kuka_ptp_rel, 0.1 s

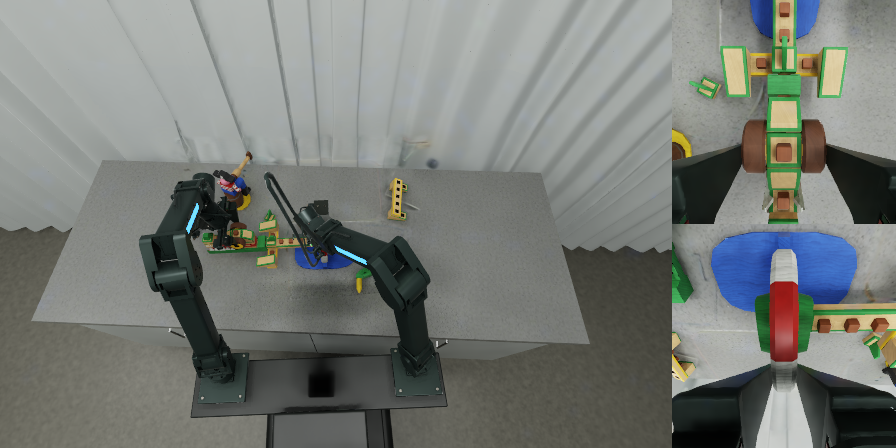R joints 39 111 74 -24 22 34, 385 -14 165, 51 0 -86, 0 100 0, 20. L joints 6 115 89 -62 15 -84, 388 256 181, 0 -24 -97, -100 -1 0, 72. Camera -93 -45 1137, 46 -1 -89, -3 -100 -1

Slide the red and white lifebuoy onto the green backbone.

R: GRIP(4.6)
L: PTP_REL {A1 -0.17, A2 0.04, A3 0.13, A4 -0.05, A5 -0.04, A6 -0.19}
L: GRIP(56.6)
